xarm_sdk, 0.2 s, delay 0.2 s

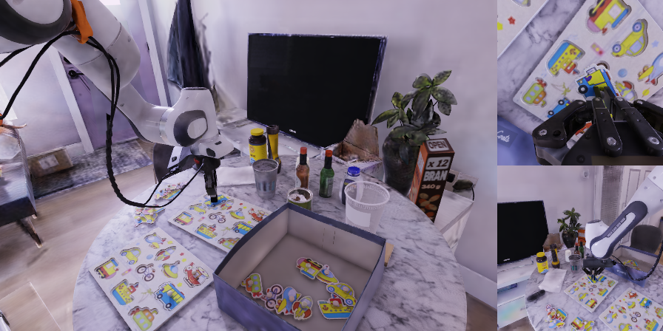R 621 155 90, 0 -2 -100, 71 70 -2, 11. Camera 147 -421 599, 66 58 -48, 64 -77 -6
arm.set_servo_cartesian([621.2, 154.9, 90.3, -179.1, 1.0, 134.6])
arm.set_gripper_position(110)

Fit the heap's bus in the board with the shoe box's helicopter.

arm.set_servo_cartesian([630.5, 63.2, 54.8, -180.1, 0.1, 84.4])
arm.set_gripper_position(3)
